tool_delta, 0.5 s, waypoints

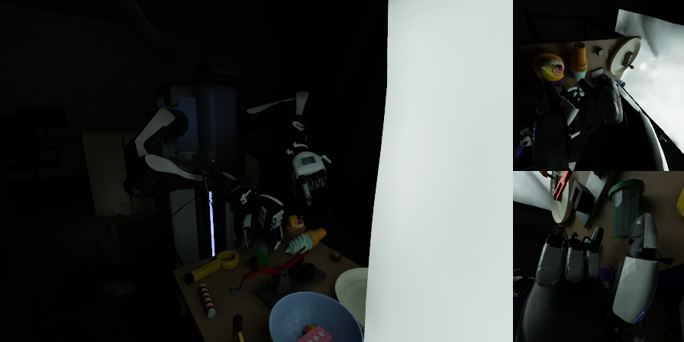R 20 367 602, -3 90 -43, -100 1 8, 52, tips 48 110 64, 49 34 70, 27 74 -2, 39 71 -18, 48 69 -36. L 158 280 723, -30 95 -8, 26 0 -97, 36, tips 32 -110 65, 36 -40 73, 25 -74 9, 40 -72 -4, 57 -69 -15. Camera 411, 0 25 97, 100 0 0

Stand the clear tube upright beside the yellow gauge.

R497502521499498500506t500500500i500501500l500500500 L500500500500500500506t500501500i500499500
